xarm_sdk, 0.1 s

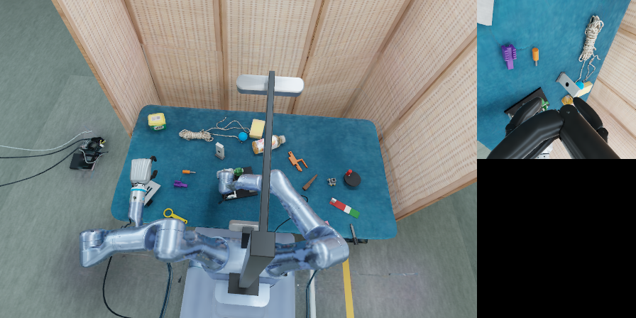R 328 127 69, -55 35 -76, 83 22 -51, 32, tips -31 98 112, -52 123 135, -52 87 95, -55 85 65, -70 83 53. L 352 422 219, 53 -47 -70, 82 7 57, 38, tips 23 98 119, 45 124 139, 38 76 82, 48 74 63, 62 70 51. Camera -155 32 1297, 47 2 -88, 8 -100 2
right.set_servo_cartesian([328.3, 126.9, 69.0, -146.2, -24.1, 89.5])
right.set_gripper_position(288)
right.move_thumb(-31.2, 98.3, 111.7)
right.move_index(-51.7, 123.0, 134.6)
right.move_middle(-52.5, 86.9, 95.0)
right.move_ring(-55.1, 84.7, 64.8)
right.move_little(-70.4, 82.8, 53.1)
left.set_servo_cartesian([352.3, 421.6, 219.2, 140.9, 24.9, 76.1])
left.set_gripper_position(334)
left.move_thumb(22.8, 97.5, 119.4)
left.move_index(44.8, 124.2, 139.3)
left.move_middle(38.2, 76.0, 82.4)
left.move_ring(48.3, 74.5, 63.3)
left.move_little(62.3, 70.0, 51.2)

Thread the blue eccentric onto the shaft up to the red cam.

right.set_servo_cartesian([330.7, 123.7, 69.0, -146.3, -24.3, 89.4])
right.set_gripper_position(3)
right.move_thumb(-31.3, 98.3, 111.9)
left.set_servo_cartesian([352.4, 421.4, 219.4, 140.9, 24.8, 76.1])
left.set_gripper_position(386)
left.move_thumb(22.7, 97.7, 119.1)
left.move_index(44.7, 124.1, 139.3)
left.move_little(62.3, 70.0, 51.1)
